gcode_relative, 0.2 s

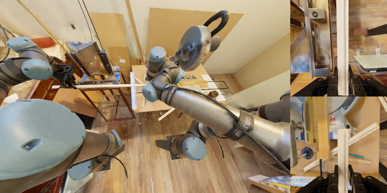R 466 -113 216, 15 -5 -99, -99 2 -15, 22. L 484 457 220, 0 -4 -100, -100 3 0, 23. Camera 79 6 753, 46 -10 -88, -11 -99 6

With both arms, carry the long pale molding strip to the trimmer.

T1 G91 G1 X21.9 Y43.0 Z8.3 A-0.3 B0.1 C0.6 S0.3
T2 G91 G1 X15.6 Y43.8 Z6.1 A-0.2 B-0.1 C0.6 S0.3
